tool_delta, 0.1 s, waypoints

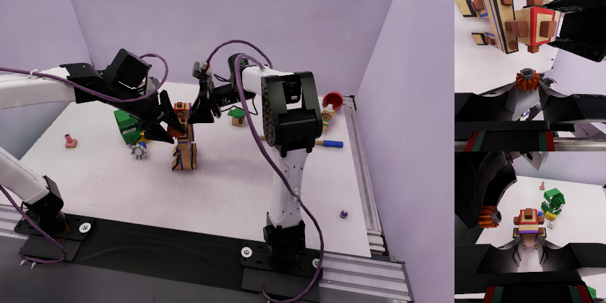R -103 538 682, -96 28 -6, -7 -1 100, 31. L -136 522 586, 64 71 28, 73 -68 5, 44. Camera 727, 0 71 70, 100 0 0

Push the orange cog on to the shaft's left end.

R500501499501501500488 L508509496497504501489
